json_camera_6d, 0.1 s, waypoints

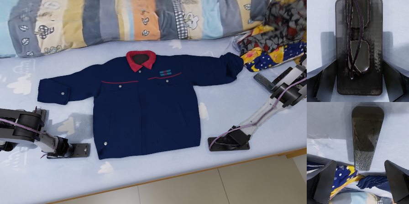R 676 -110 1028, 6 39 92, -79 58 -20, 87. L -615 138 973, -1 -41 91, 100 -4 0, 76. Camera 964, 0 -44 -90
{"right": {"position": [0.676, -0.110, 1.028], "rotation": [0.611, 0.715, -0.341, -0.790, 0.581, -0.196], "gripper": 0.087}, "left": {"position": [-0.615, 0.138, 0.973], "rotation": [-0.038, -0.913, -0.406, 0.999, -0.040, -0.004], "gripper": 0.076}}

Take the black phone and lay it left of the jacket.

{"right": {"position": [0.676, -0.111, 1.027], "rotation": [0.608, 0.716, -0.343, -0.792, 0.578, -0.196], "gripper": 0.087}, "left": {"position": [-0.613, 0.146, 0.989], "rotation": [-0.029, -0.917, -0.398, 0.999, -0.034, 0.008], "gripper": 0.035}}
